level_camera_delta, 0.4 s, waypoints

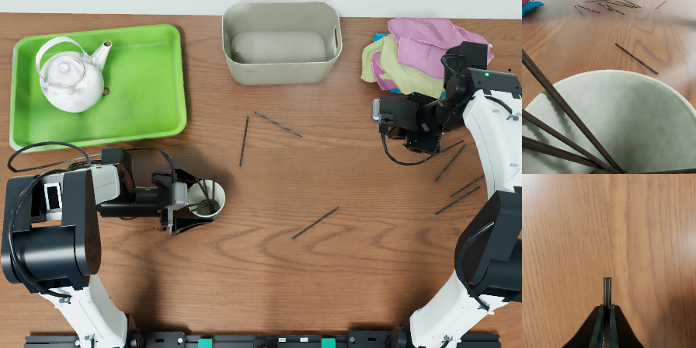R 286 783 355, -32 93 16, 13 -12 98, 3. L -81 840 230, 97 23 7, 7 0 -100, 66. Camera 904, 3 94 33, 100 -3 0

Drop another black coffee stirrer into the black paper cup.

R425454479509516518497 L500500500500500500499
